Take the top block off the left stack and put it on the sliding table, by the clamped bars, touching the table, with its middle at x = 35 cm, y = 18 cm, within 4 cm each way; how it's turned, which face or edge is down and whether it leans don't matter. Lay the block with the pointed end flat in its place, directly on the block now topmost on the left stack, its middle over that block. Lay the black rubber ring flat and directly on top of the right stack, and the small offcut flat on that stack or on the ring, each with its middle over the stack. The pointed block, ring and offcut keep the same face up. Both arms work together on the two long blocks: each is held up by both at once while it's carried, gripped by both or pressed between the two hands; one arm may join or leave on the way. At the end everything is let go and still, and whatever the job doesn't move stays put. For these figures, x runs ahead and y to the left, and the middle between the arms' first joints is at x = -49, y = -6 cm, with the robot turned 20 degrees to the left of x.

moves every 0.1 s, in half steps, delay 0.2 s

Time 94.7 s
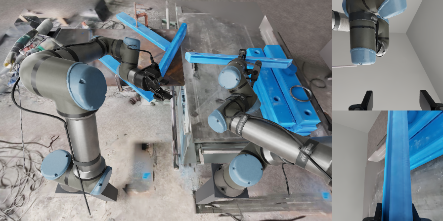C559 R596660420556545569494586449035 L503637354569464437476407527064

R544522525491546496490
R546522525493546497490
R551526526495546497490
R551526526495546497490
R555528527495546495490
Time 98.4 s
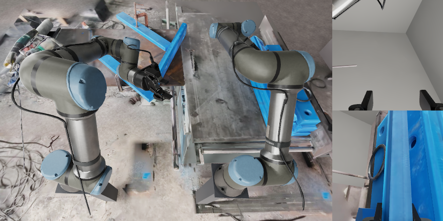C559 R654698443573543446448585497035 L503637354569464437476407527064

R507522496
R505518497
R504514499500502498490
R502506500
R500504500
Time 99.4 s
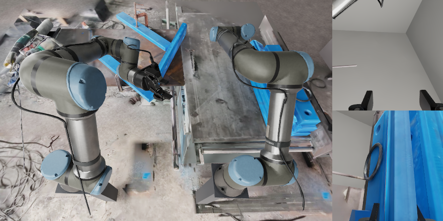C559 R656703442572542445448586498056 L503637354569464437476407527064

hold
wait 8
R496504501
R490508500
R482514500
R473516500
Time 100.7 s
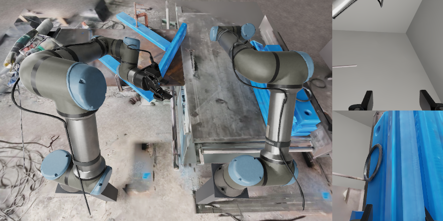C559 R655703442572542445448586498061 L503637354569464437476407527064

R471516498
R471516498
R473516498
R473518500
R471516498
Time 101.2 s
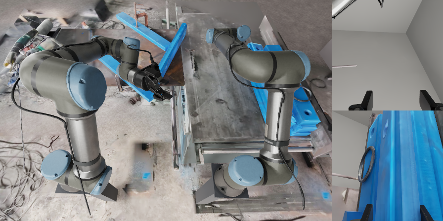C559 R649706442572542445448586498061 L503637354569464437476407527064

R469514499
R459506499
R451500498
R440490497
R434482496
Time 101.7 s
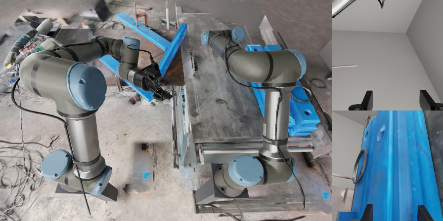C559 R640709442572542445448586498061 L503637354569464437476407527064

R434462498
R438450499
R440430499
R436422498
R436418498
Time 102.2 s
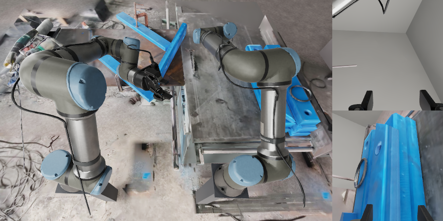C559 R628701441572542445449586497061 L503637354569464437476407527064

R440424499
R451438498
R459448499
R473464500
R482474500
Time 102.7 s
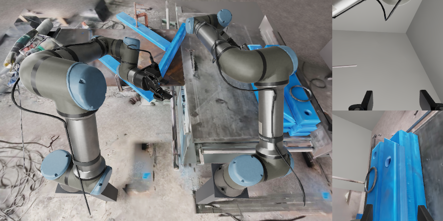C559 R615685441572542445449586497061 L503637354569464437476407527064

R492486500
R496494499
R500496500
hold
hold
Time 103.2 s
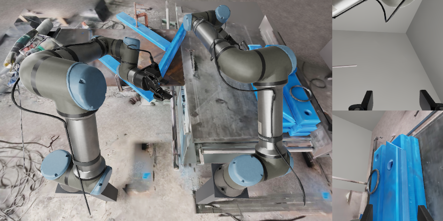C559 R613683440572542445449586497061 L503637354569464437476407527064

hold
hold
hold
hold
hold
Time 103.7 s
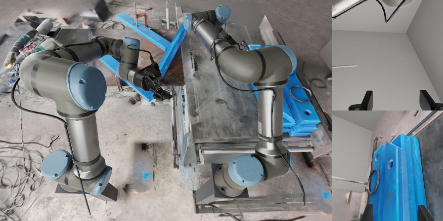C559 R613683441572542445449586498061 L503637354569464437476407527064

hold
hold
hold
hold
hold
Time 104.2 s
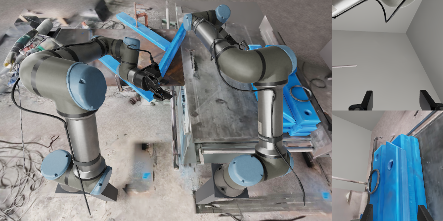C559 R613683441572542445449586498061 L503637354569464437476407527064

done
